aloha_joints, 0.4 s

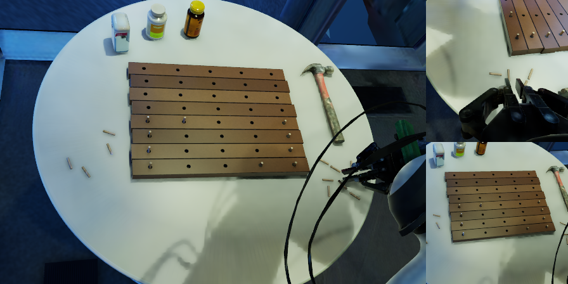R joints -43 55 -7 -77 34 95 31, 485 -357 40, 5 68 -73, 100 -6 1, 18. Camera 105 192 850, 48 -22 -85, -6 -98 21
[-0.757, 0.967, -0.125, -1.351, 0.593, 1.656, 0.541, 0.20]

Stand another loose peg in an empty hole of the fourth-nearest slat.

[-0.782, 1.028, -0.114, -1.275, 0.593, 1.599, 0.541, 0.20]
